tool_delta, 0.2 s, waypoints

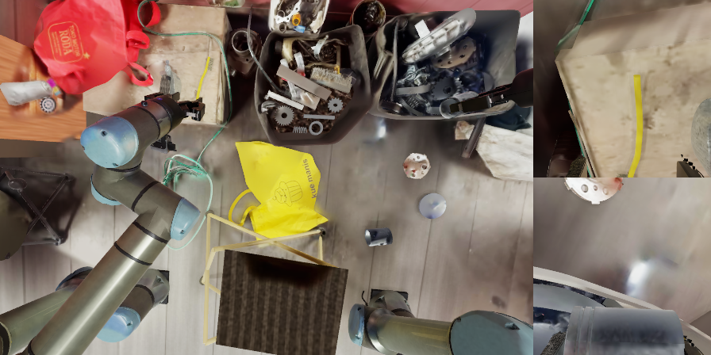R 486 619 131, -26 96 -4, -90 -26 -34, 70. L -236 639 153, 11 89 45, -97 -1 25, 60. Camera 864, -3 99 -10, 100 3 0

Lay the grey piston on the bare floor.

R509504493500500500460 L500500500500499499501
